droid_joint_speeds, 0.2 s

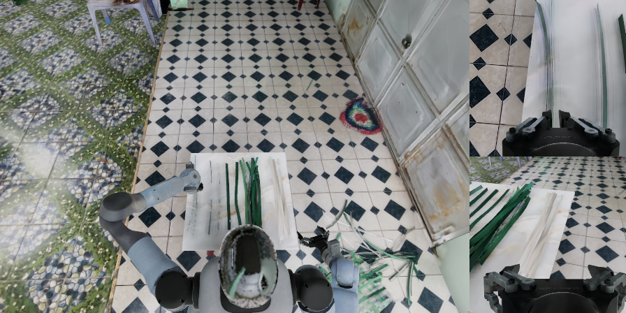R joints -113 76 71 135 19 -33 -38, 293 -333 126, 77 21 -60, 25 -97 -2, 103. L joints 149 46 -95 -90 -145 25 -50, 550 222 38, 26 2 -97, 7 -100 0, 12. Camera -99 38 1385, 54 -2 -84, -3 -100 1

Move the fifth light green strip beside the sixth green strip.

[0.00, 0.00, 0.00, 0.00, 0.00, 0.00, 0.00, 0.00, 0.05, 0.02, 0.01, 0.01, 0.01, -0.08, 0.00, 0.90]
